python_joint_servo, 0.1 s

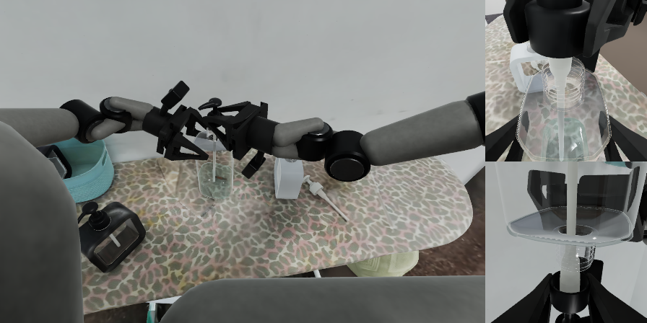R joints -80 37 -104 -110 -112 36 -15, 447 113 237, 54 84 -3, -84 54 1, 30. L joints -60 59 -73 -82 57 -27 -79, 448 131 163, -24 -90 -36, -97 25 1, 61. Torso joints 444. Base. Camera 64 61 509, 70 -1 -72, -1 -100 0
right.servo_j([-1.396, 0.641, -1.810, -1.924, -1.951, 0.621, -0.260])
right.gripper.move(0.030)
left.servo_j([-1.050, 1.037, -1.282, -1.436, 0.995, -0.477, -1.378])
left.gripper.move(0.061)
torso.move(0.444)
base.move(0.000, 0.000, 0.000)

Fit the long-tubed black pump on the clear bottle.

right.servo_j([-1.367, 0.631, -1.817, -1.907, -1.987, 0.657, -0.272])
right.gripper.move(0.000)
left.gripper.move(0.050)
